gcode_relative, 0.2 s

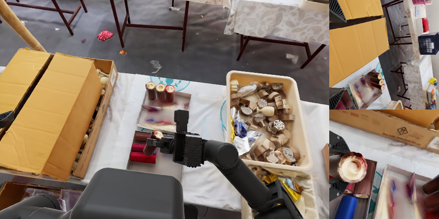R 323 32 153, 23 59 -78, 29 -80 -52, 43. L 266 435 446, 75 -32 -58, -39 -92 1, 108. Camera 99 -52 923, 44 9 -89, 20 -98 0

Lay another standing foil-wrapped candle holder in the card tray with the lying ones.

T1 G91 G1 X-20.0 Y5.8 Z-4.6 A0.7 B3.5 C-3.0 S26.3
